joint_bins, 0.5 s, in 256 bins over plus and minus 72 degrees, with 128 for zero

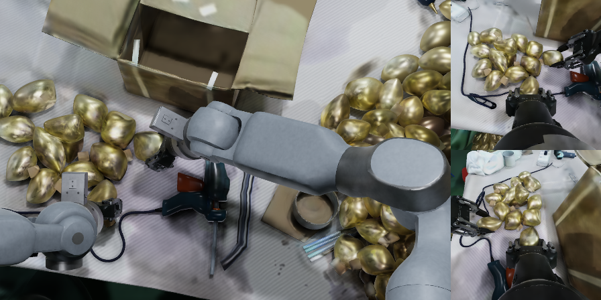R joints 5 92 -85 67 74 -32 -6, 436 230 15, 9 49 -87, 98 -18 0, 60. L joints -2 -14 96 -123 -113 -4 -50, 307 309 17, 37 7 -93, 16 -99 -1, 59. Camera 97 11 1270, 28 5 -96, 18 -98 0

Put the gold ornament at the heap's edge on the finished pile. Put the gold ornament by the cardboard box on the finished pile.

128 127 128 128 128 128 129 194 128 128 128 128 129 129 129 196
